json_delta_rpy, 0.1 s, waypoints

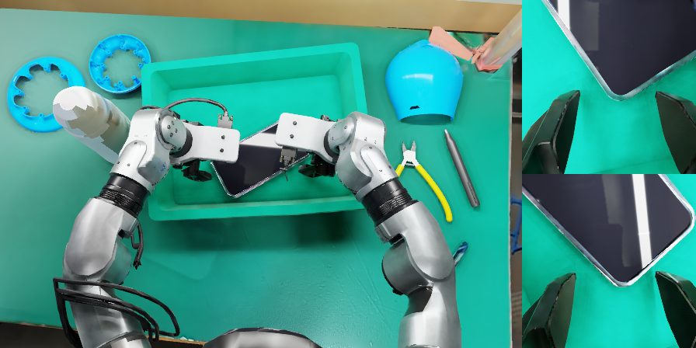R 359 -31 44, 7 39 -92, 98 -20 -1, 56. L 341 133 40, -2 -32 -95, -100 6 0, 55. Camera 156 2 865, 20 5 -98, 5 -100 -4

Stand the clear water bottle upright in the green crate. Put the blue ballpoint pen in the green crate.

{"right": {"position": {"x": 0.8, "y": -15.0, "z": 20.0}, "rotation": {"roll": -1.1, "pitch": -0.5, "yaw": -2.7}, "grip": 0.51}, "left": {"position": {"x": -0.3, "y": 5.0, "z": 30.0}, "rotation": {"roll": -0.5, "pitch": 0.3, "yaw": 0.8}, "grip": 1.00}}
